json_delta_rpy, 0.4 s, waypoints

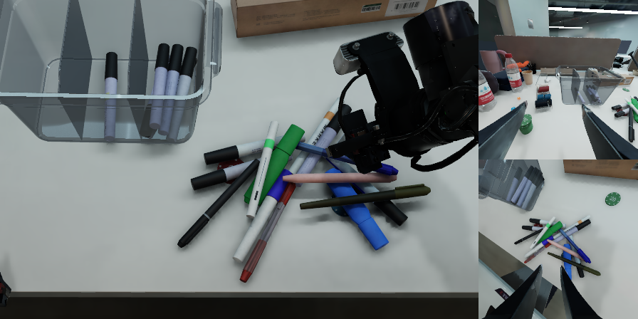R 365 -135 150, 25 39 -88, 47 -85 -25, 30. L 250 300 178, 100 -1 -1, -1 -100 0, 88. Camera 0 1 847, 44 -1 -90, 2 -100 2

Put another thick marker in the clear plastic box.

{"right": {"position": {"x": -37.9, "y": -82.3, "z": -63.2}, "rotation": {"roll": -13.9, "pitch": -2.6, "yaw": 16.9}, "grip": 0.36}, "left": {"position": {"x": 0.0, "y": 0.0, "z": 0.1}}}
